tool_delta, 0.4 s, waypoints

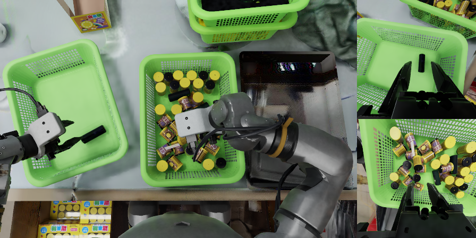R 73 588 100, -17 98 -4, -19 1 98, 28. L -250 591 94, 51 76 41, 55 7 -83, 39. Camera 708, 1 98 21, 100 -1 0

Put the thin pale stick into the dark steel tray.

R550486523500497497491 L500500500500500500499
